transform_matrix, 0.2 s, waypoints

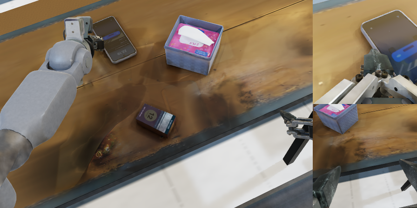R 548 -275 166, 74 27 -61, 34 -94 0, 85. L 889 238 12, 79 1 -61, 0 -100 -1, 0. Camera 131 -10 868, 52 5 -85, 3 -100 -5
right matrix: 0.574 0.344 0.743 0.548 0.206 -0.939 0.275 -0.275 0.792 -0.004 -0.610 0.166; gripper: 0.085
left matrix: 0.609 0.002 0.793 0.889 -0.004 -1.000 0.006 0.238 0.793 -0.007 -0.609 0.012; gripper: 0.000

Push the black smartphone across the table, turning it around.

right matrix: 0.574 0.343 0.744 0.548 0.205 -0.939 0.275 -0.275 0.793 -0.005 -0.610 0.166; gripper: 0.086
left matrix: 0.603 0.003 0.798 0.884 0.001 -1.000 0.002 0.242 0.798 0.000 -0.603 0.026; gripper: 0.013
